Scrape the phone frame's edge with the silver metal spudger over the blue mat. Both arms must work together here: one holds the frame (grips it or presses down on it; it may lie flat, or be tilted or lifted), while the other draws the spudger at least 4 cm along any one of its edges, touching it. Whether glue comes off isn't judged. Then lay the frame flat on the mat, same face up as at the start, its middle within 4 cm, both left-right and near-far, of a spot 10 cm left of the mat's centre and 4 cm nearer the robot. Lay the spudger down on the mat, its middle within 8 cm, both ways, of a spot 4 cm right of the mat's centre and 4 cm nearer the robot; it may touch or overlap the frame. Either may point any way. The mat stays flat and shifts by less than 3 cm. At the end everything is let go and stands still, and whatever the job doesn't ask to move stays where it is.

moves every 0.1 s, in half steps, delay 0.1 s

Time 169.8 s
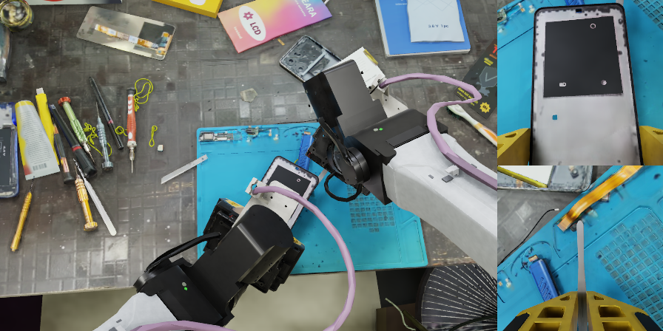C570 R532661311507592538582517445006 L505662286533576555585501448073

R526476493493496482495
R522474497487496475495
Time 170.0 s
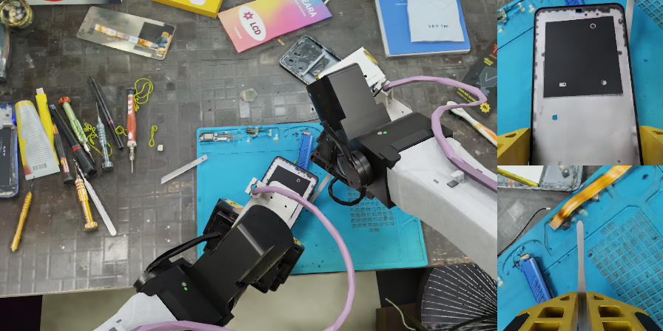C570 R534660310510593536583513445006 L505662286533576555585501448073

R506472508487496475495
R497482514487496477495
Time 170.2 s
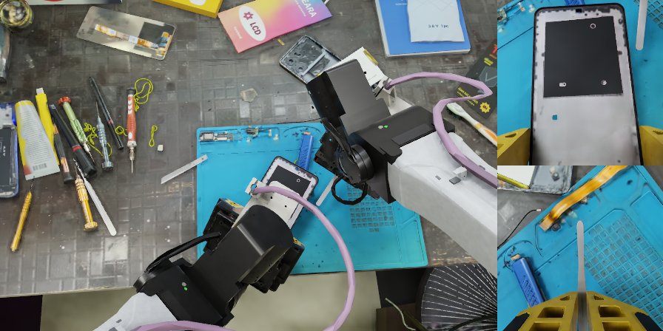C570 R535657311515592535583508445006 L505662286533576555585501448073

R490498505489496481495
R492502502491498487495
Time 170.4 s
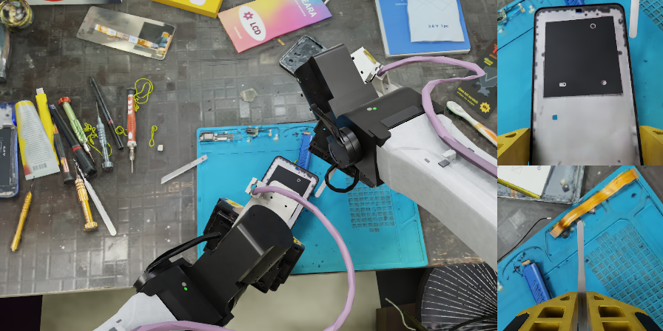C570 R533657312518593533584503447006 L505662286533576556585501448073

R494500504494500492495
R495496510
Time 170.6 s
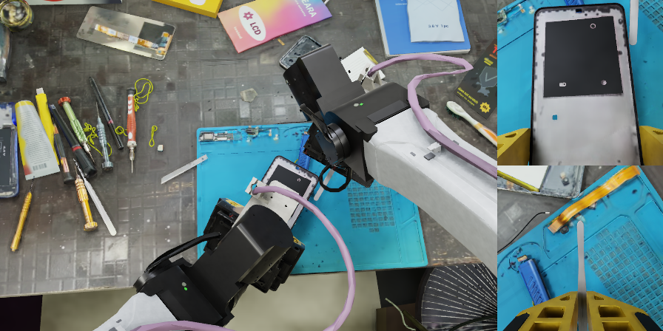C570 R532657312520593532585500447006 L505662286533576556585501448073

R491496512
R489496513
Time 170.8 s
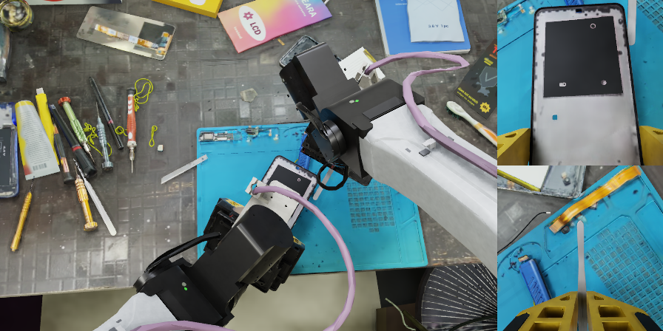C570 R532657312521593531585499447006 L505662286533576556585501448073

R485496513
R489498511
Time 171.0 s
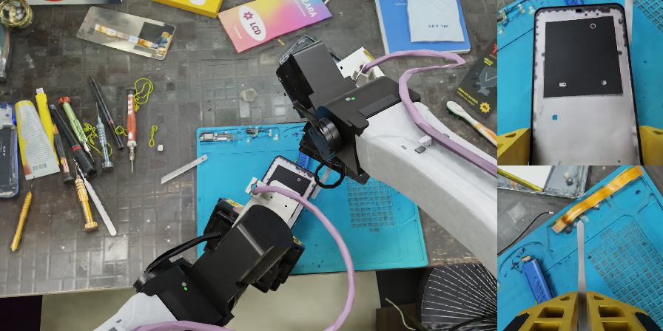C570 R531657313521593531585498447006 L505662286533576556585501448073

R491498510
R493496510
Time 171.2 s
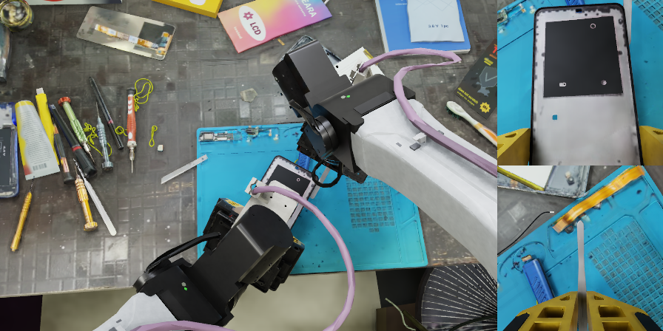C570 R531657313522593531585498447006 L505662286533576556585501448073

R493496512
R493496512
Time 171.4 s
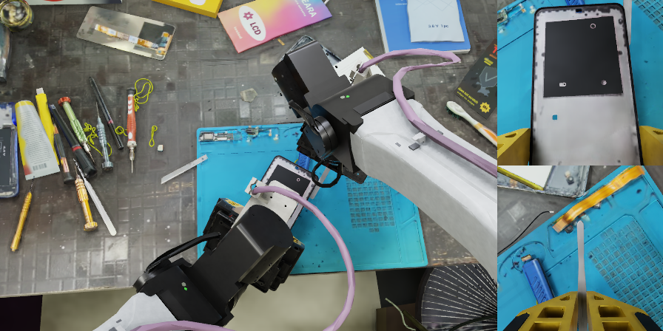C570 R531657313522593530585497447006 L505662286533576556585501448073

R493496510
R496496508
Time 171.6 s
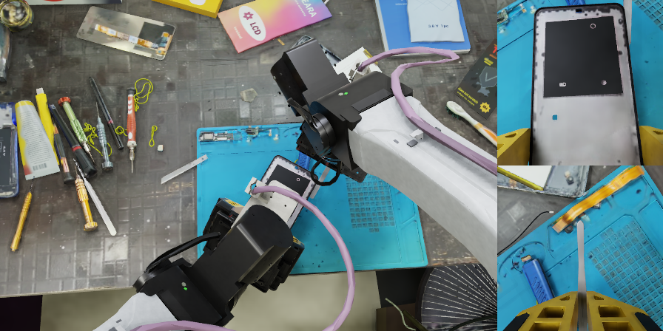C570 R531657313522593530585497447006 L505662286533576556586501448073

R496496506
R498498504
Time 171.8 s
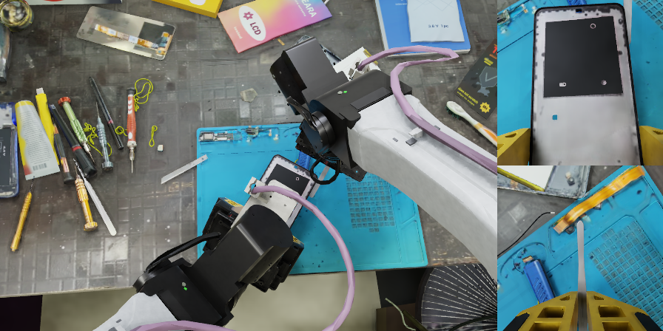C570 R531657313522593530585497447006 L504662286533576556586501449073

R498498504
R498498504
R498498504
R498498504
R498500504
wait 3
R492500506502498502495
R485500509
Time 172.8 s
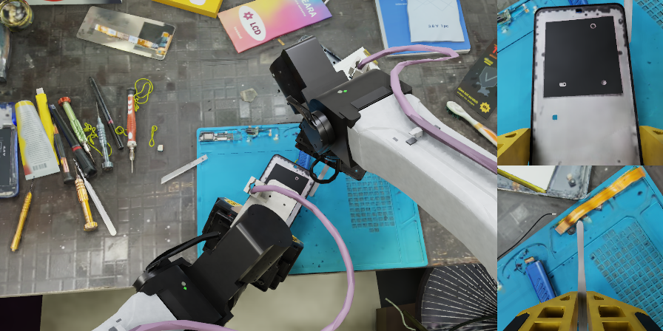C570 R531657313522593530585497447006 L504662286532576556586501449073

R484500503
R484500497
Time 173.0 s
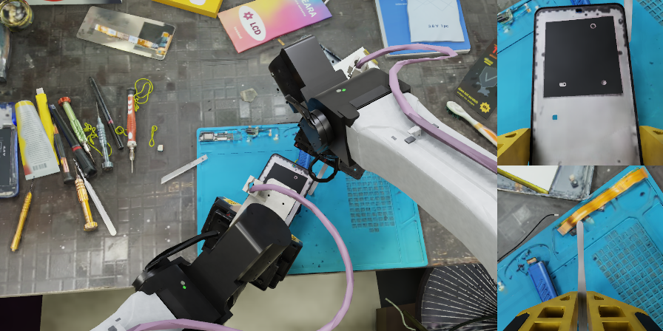C570 R530657314522593530585497447006 L504662287532576557586501450073

R483500485 L504498496
R479502477 L504498496
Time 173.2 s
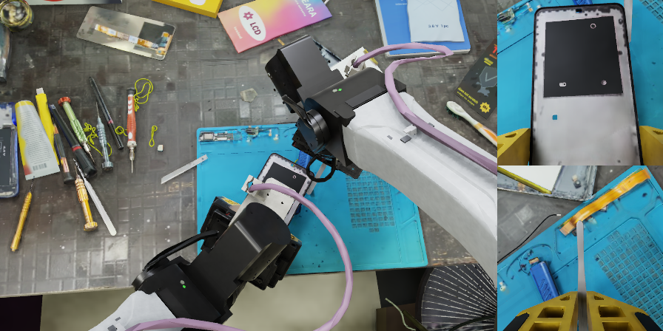C570 R530657314523592531585497447006 L504662287532576557586502450073

R478502469 L504498496
R478504463 L506498496
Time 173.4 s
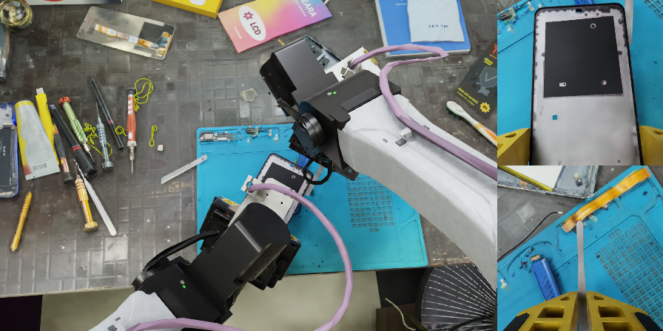C570 R528657313524592532585496448006 L503662287531577557587502450073

R478504461498500506495 L506496498
R480500461500500508495 L508496498
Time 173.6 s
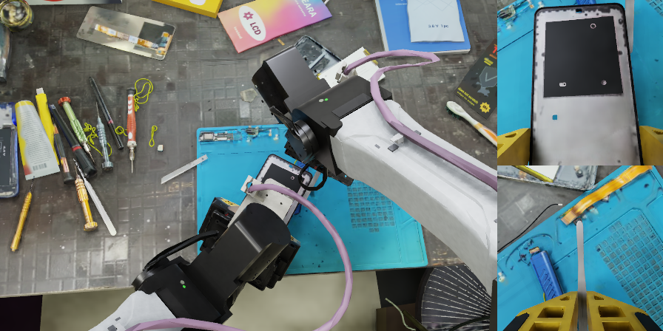C570 R527658311525592531585494448006 L503662286531577556586502450073

R484496469500500508495 L506496500
R486494471501500510495 L506494500
